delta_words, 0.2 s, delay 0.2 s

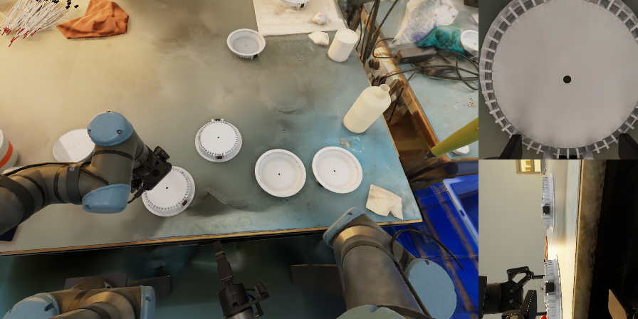R -30 724 49, -34 11 93, 3 99 -10, 68. L -242 703 253, -1 100 1, -62 0 -79, 87. Camera 731, 4 91 42, 100 -5 0

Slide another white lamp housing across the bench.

R right 0 tipaway 0 close 1 L left 9 away 8 tipaway 0
